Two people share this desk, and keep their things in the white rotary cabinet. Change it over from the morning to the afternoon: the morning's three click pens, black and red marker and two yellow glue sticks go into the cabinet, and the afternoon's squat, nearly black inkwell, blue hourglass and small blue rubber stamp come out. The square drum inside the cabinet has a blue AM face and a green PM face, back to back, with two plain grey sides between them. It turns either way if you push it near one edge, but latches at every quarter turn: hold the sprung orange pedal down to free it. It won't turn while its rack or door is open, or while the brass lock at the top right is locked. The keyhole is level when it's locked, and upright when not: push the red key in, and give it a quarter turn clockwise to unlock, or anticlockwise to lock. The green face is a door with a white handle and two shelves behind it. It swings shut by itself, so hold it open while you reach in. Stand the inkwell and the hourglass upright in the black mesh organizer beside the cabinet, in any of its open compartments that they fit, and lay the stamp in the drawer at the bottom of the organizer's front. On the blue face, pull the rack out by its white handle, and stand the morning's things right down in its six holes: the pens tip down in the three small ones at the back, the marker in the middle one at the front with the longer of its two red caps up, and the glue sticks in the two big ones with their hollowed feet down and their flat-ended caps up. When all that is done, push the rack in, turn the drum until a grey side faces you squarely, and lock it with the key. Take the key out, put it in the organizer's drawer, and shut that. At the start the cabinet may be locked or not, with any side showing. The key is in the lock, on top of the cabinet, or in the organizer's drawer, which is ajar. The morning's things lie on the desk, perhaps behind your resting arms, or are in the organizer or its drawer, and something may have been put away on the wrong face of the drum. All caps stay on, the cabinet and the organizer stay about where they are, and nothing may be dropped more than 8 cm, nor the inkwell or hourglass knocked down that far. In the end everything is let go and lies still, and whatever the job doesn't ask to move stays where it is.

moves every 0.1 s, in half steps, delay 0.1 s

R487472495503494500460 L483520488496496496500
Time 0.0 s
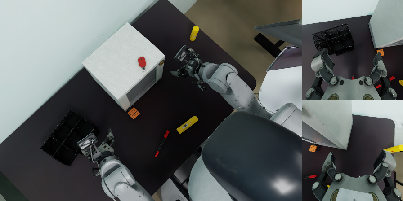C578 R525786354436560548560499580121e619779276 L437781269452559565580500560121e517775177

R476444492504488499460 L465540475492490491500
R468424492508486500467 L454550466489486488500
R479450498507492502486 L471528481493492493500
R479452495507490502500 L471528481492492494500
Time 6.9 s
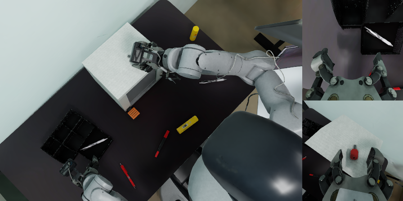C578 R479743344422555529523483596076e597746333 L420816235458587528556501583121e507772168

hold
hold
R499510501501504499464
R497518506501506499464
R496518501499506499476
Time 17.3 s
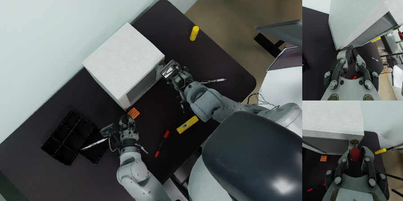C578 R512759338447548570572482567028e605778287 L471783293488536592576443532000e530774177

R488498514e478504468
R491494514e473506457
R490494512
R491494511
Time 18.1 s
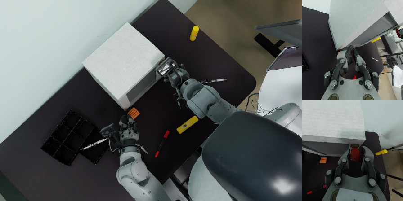C578 R509760341448549570572482567028e599779279 L471783293488536592576443532000e530774177

R500494503
R500494503
R500494503
R500494503
R500496503
R500496503
R500496503
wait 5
R501498501500500500514
R501498501500500500509
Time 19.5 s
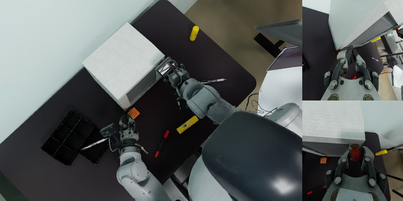C578 R509759341447549570572482567028e599779279 L471783293488536592576443532000e530774177

R500500500500500500507
R497510494
R499512493
R499512493
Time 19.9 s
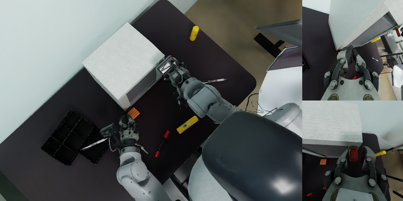C578 R509758342447547571573482566036e599779279 L471783293488536592576443532000e530774177

R500518492491498503500 L498528510497496500500
R500522492487496507500 L498556521493492501500
R504524493486496508500 L504566524492492500500
R506524492486498508500e503502453 L502562526493494498500
R506526492484498507500e500502448 L502564526492492500500
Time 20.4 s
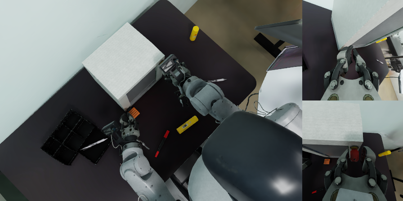C578 R509758342443547567573491568036e600780277 L470794296483540590574446539000e532774179

R502528487483498508500 L501560524493492501500
R503522492490498504500 L505536517
R502518493494498500500 L503530511497498500500
R500514492 L500530511497496500500
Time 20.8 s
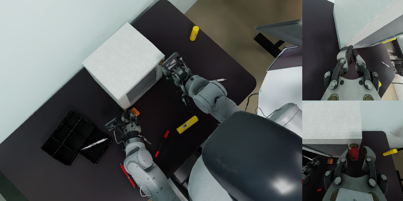C578 R510760341440548564572499569036e600780271 L470804300479544587573448544000e532774182

R499514490e492498480 L503532511496496498500
R499514490e489498477 L503518509
R499516490494498497500 L501512507
R499514493 L500514508497498500500
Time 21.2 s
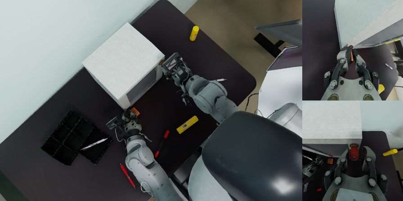C578 R510760341439548564572499569036e599780269 L470808301477545586572448546000e532774184

R499514493 L501516507
R497514491 L503512509e489502497
R497514491e492498480 L500514506499498501500e487502495
R497512491e491498479 L501514504
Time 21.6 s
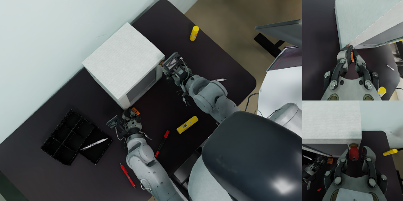C578 R510761341439548563572499569036e599779268 L470811303476546585571449548000e531775185

R499512493 L501510504
R500510494 L500506500
R500510494
R500510494
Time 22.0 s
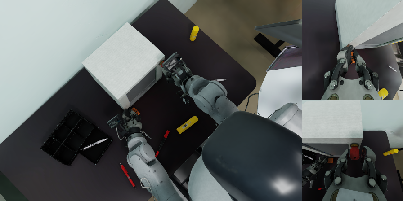C578 R510761341439549563572500569036e598779266 L470813303475547585571450549000e530775185

R499510496
R499510496
R499508496
R499508496
R499508496
R499506496
R499506496
R500506497
R500506497
R500506497
R499506496
R499506496
R500506497
R500506497499500499464
R499506496499500499464
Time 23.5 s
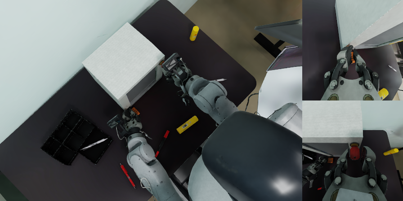C578 R510761341440549563572500569033e598779266 L470813303475547585572450549000e530775185

R500504497499500499471
R500504497499500499471
R500504497497500500471
R497504497490500507490
R497502497484498512490
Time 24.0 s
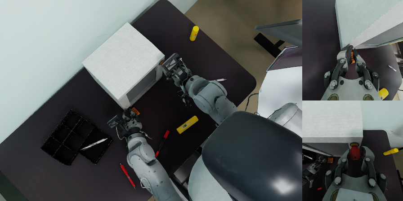C578 R510761341440549563572500569030e598779266 L470813303475547585572450549000e530775185

R499502499478498521490
R497502497475500526490
R497502497474500528490
R497500497472500526490e507500496
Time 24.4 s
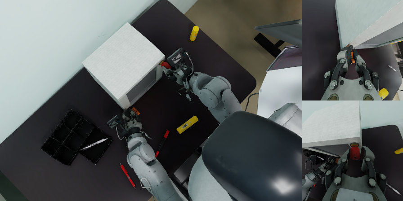C578 R510762341432548555570523568030e597779262 L470813303475547585572450549000e530775185

R497500497471500528490e513502502
R497500497475498526490
R497500497475498526490
R497500497474498528490
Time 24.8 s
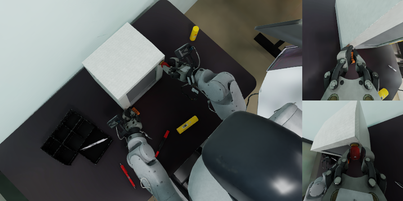C578 R510762341423544546563548561029e598779261 L470813303475547585572450549000e530775185

R497500497472500529490e516500496
R497500497472500529490e523502501
R497500497478498526490
R497498497475498526490
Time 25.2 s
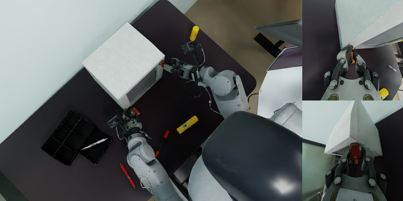C578 R509762341415536538551571549029e599778259 L470813303475547585572450549000e530775185

R497498497474498528490e507498490
R497498497474500528490e516500496
R497498497475500526490
R497496497474498528490
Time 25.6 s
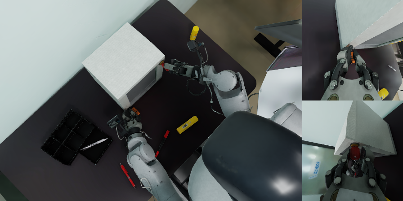C578 R509762340409525532536587534029e600778256 L470813303475547585572450549000e530775185

R497496497474498530490e507498490
R497496497475500529490e517500495
R497496497487500515490e523502503 Le501500501
R497496497485498517490
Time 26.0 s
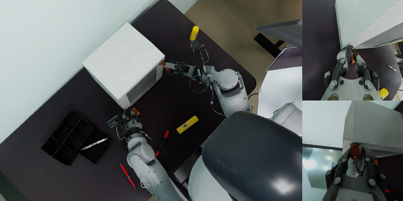C578 R509762340405513529518597517029e600777254 L470813303475547585572450549000e530775185

R497496497480498525490
R497494497475500529490
R497494497474500528490e511500495
R499494499485498517490e522504506
